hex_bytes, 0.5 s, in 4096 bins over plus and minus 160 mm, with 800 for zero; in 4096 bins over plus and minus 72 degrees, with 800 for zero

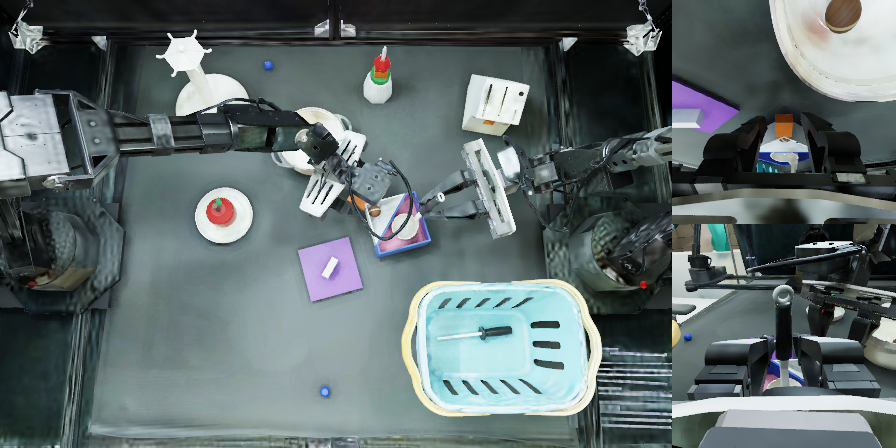R 146 723 178, -96 10 -27, -27 6 96, 14. L 35 806 216, 43 87 -25, 50 0 87, 35. Camera 850, 0 98 21, 100 0 0

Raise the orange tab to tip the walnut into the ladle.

8047FE801800800800FFF800800800800800800995
